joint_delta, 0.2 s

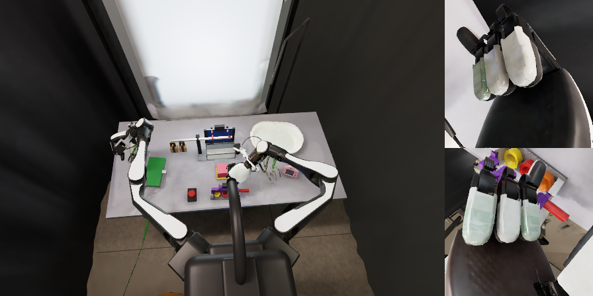R joints -12 -63 63 -129 70 -24, 356 -68 111, 25 -6 -97, 62 -76 20, 60, tips 32 112 74, 35 29 83, 25 72 2, 41 69 -11, 56 66 -23. L joints 13 -77 121 45 80 33, 421 499 165, -44 -8 -90, 39 88 -27, 36, tips 28 -104 74, 31 -46 81, 11 -76 7, 25 -76 -5, 40 -76 -18. Camera -139 41 1219, 50 -3 -87, -5 -100 1

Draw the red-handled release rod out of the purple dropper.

R516574413412592403483t500495500i501505499 L500500500500500500505t500501500i500499500
